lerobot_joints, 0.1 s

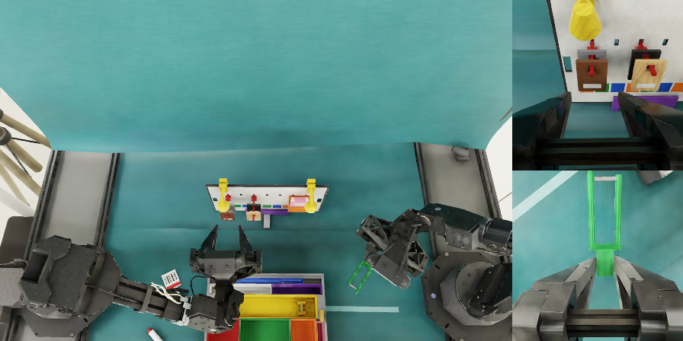R joints -34 -20 58 27 47 -109, 74 -244 86, -18 30 -94, 58 80 15, 15. L joints -11 27 21 73 87 -139, 126 83 127, 97 0 -25, 0 -100 1, 46. Camera -147 -4 1031, 42 3 -91, 2 -100 -2
{"right_j1.pos": -34.3, "right_j2.pos": -20.0, "right_j3.pos": 57.8, "right_j4.pos": 27.2, "right_j5.pos": 46.7, "right_j6.pos": -108.5, "right_grip.pos": 25, "left_j1.pos": -10.8, "left_j2.pos": 26.7, "left_j3.pos": 20.7, "left_j4.pos": 72.7, "left_j5.pos": 86.6, "left_j6.pos": -138.8, "left_grip.pos": 76}

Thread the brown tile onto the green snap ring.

{"right_j1.pos": -35.7, "right_j2.pos": -23.3, "right_j3.pos": 55.0, "right_j4.pos": 32.2, "right_j5.pos": 49.1, "right_j6.pos": -119.7, "right_grip.pos": 0, "left_j1.pos": -10.8, "left_j2.pos": 26.7, "left_j3.pos": 20.7, "left_j4.pos": 72.7, "left_j5.pos": 86.6, "left_j6.pos": -138.8, "left_grip.pos": 75}
